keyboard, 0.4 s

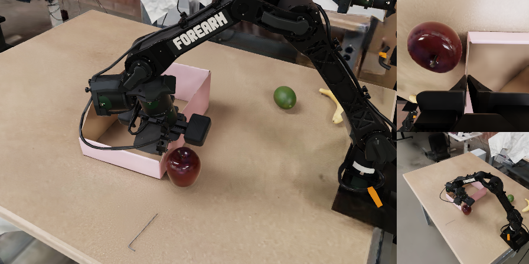R -44 526 622, 15 91 38, -93 0 37, 2. Camera 610, 2 64 77, 100 -3 0

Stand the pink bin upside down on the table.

> r53 w29 i2 e5 j9 x2
